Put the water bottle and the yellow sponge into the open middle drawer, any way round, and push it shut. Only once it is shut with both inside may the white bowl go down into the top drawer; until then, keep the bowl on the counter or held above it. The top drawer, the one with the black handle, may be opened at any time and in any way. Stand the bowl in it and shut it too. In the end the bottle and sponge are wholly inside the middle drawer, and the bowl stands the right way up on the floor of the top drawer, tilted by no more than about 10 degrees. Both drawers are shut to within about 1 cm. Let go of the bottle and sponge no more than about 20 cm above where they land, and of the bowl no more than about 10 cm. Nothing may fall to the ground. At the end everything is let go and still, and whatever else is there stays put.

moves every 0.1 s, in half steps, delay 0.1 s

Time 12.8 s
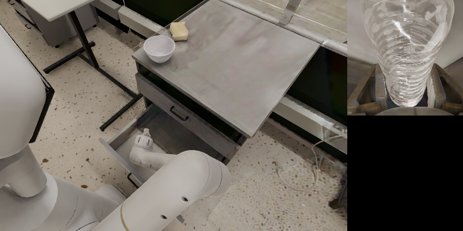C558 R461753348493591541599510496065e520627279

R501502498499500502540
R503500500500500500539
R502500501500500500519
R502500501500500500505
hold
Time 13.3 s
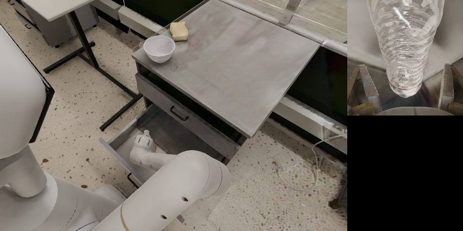C558 R460753348492591541599510496110e520626279

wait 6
R503494503500504500500e497494500
R514480514499512502500e490476502
R528456529497526503500e480450502
R538430548499538507500e466426500
R545404562501546508500e454406495
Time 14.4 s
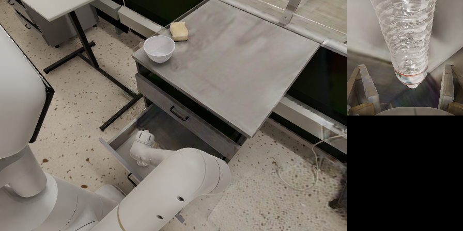C558 R464746353496592540597514478110e515617278

R543376573504556514500e442392488
R532346582509562518500e429384479
R520320588513566522500e418380467
R500298587519566527500e410384455
R478280581524566534500e403390441
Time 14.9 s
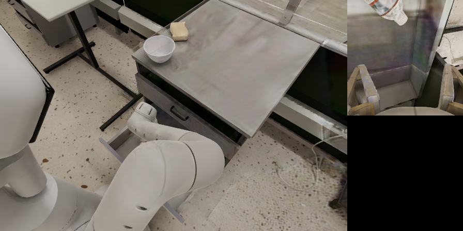C558 R468707373501589546563535431110e498592272

R458266572527562539500e401402432
R437258559529556543500e401416422
R421262541529550546500e407430415
R410272523529544546500e413446413
R407288508528534545500e422460416
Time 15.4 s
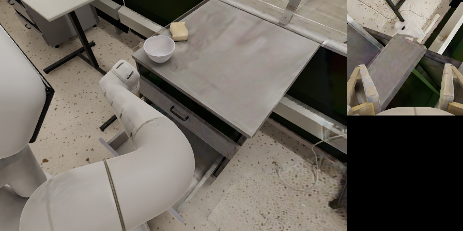C558 R451649387495575566500566425110e477572255

R410312495525524542500e435474422
R421344485520518535500e449484433
R439386482514512527500e463492448
R462434486508506515500e477496468
R487474494503504505500e490498487
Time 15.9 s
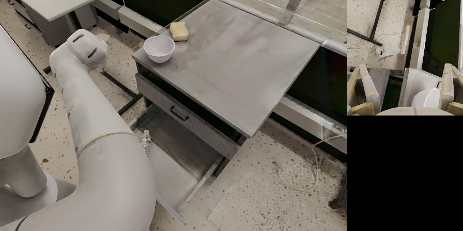C558 R434615385485562577469571437110e465567240

R496496499
hold
hold
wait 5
R503498503e503500503
R511488515499502504500e511502515
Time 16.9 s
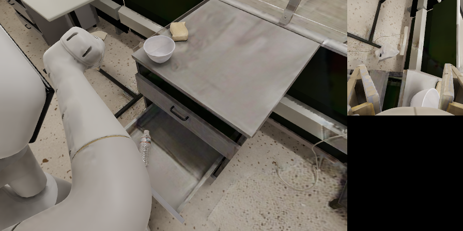C558 R434614385486562577469571437110e465567241

R520476532498506512500e524504531
R532468548496510517500e535506548
R545464564495512522500e542510565
R557462578495514525500e549516578
R575468585490518528500e554522591
